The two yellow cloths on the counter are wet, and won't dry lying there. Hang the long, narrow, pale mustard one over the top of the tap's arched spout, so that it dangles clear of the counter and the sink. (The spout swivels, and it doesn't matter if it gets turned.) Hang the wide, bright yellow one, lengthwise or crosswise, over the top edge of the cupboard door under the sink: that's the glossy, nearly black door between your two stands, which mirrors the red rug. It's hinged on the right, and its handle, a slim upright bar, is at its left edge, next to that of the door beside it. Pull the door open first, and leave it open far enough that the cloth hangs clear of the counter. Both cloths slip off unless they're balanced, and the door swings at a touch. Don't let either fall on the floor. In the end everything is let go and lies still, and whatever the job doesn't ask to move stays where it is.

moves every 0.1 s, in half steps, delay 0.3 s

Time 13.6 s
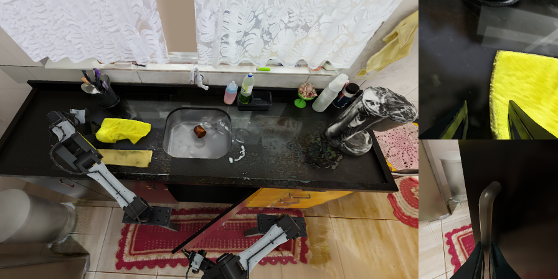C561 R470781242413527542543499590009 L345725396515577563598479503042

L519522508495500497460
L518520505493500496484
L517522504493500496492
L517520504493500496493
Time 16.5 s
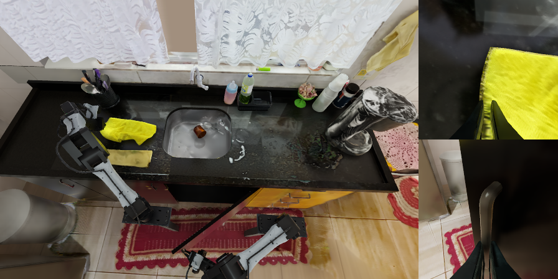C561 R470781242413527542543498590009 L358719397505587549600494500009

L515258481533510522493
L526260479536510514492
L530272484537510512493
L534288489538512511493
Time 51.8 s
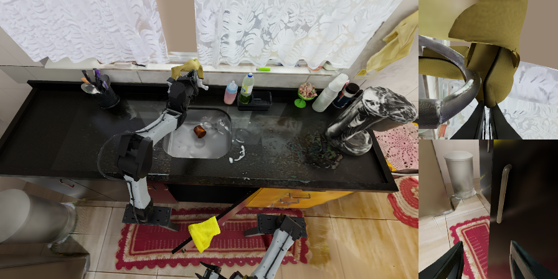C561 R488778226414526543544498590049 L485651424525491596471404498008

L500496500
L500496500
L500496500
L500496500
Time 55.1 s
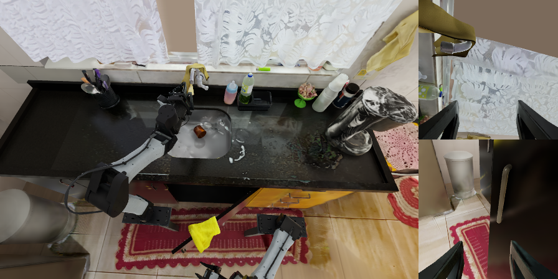C561 R488778226414526543544498590049 L479645393525490596471404497059

hold
hold
hold
hold
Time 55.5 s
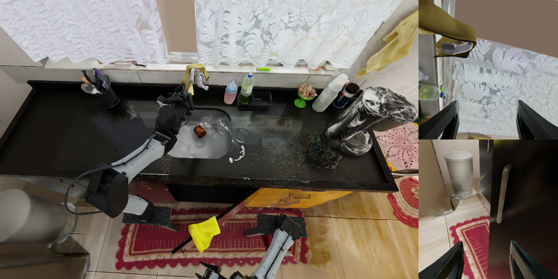C561 R488778226414526543544498590049 L479646393525490596472404498059

hold
hold
hold
hold
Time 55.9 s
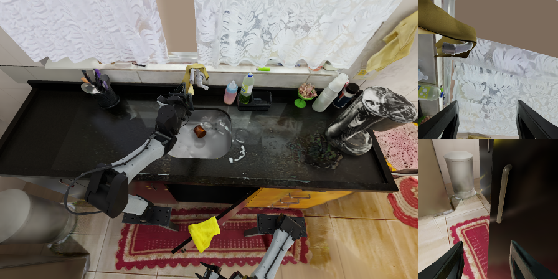C561 R488778226414526543544498590049 L479646393525490596472404498059

hold
hold
hold
hold
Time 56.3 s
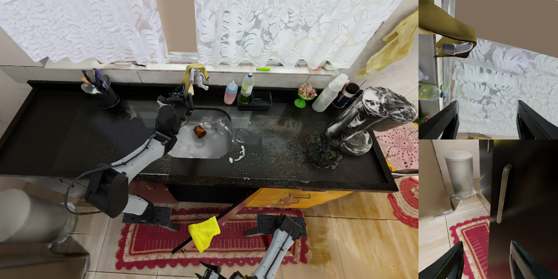C561 R488778226414526543544498590049 L479646393525490596472404498059

done
